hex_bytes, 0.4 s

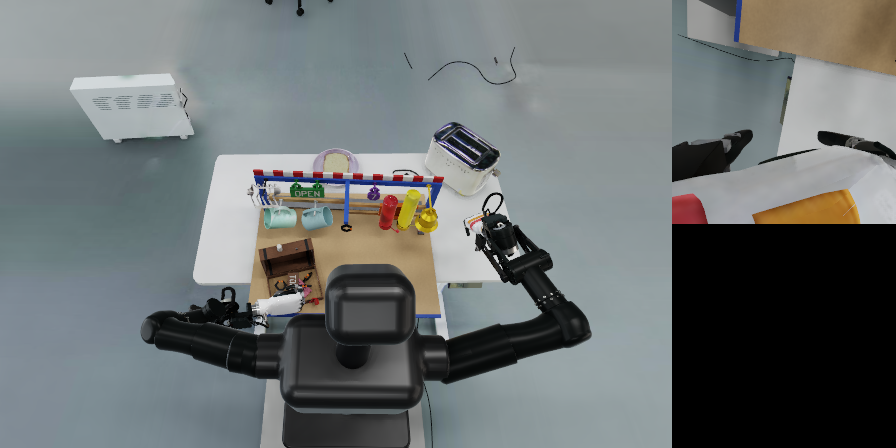R 438 1051 554, -4 98 -20, -19 19 96, 55, tips -45 109 189, -51 188 198, -51 123 149, -71 125 142, -93 128 136. L -148 1247 455, 12 75 65, 99 -9 -9, 37, tips -1 132 172, 4 192 184, 17 140 131, 32 150 122, 53 158 115. Camera 1299, 0 86 51, 100 0 0

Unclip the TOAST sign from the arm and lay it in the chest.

8008008008008008005AF8008008008008008008008008008008008008008008007A97EF87081C7E980EFFF800800800800800800800800800800800800800800800
